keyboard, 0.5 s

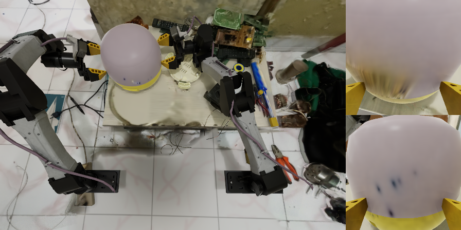R -50 550 427, -97 -3 -23, -23 2 97, 94. L -290 540 375, 93 33 18, 19 -1 -98, 94. Camera 644, 0 96 27, 100 0 0

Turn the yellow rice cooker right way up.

R> d29 r1 w16 e2 L> a16 f7 s1 k1 q2 j2
